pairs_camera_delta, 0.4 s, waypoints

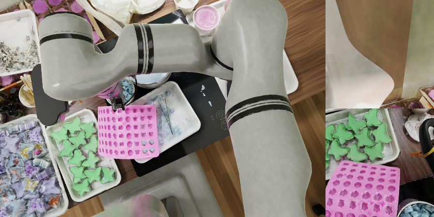R -98 -34 616, 2 9 100, -17 -98 9, 11. L -594 -75 636, -12 -77 63, 99 -15 1, 66. Camera 771, -1 -8 -100

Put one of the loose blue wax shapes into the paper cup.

R: position x=-11 y=-4 z=+11 rotation rx=+0.0 ry=-0.1 rz=+0.0 grip=-6
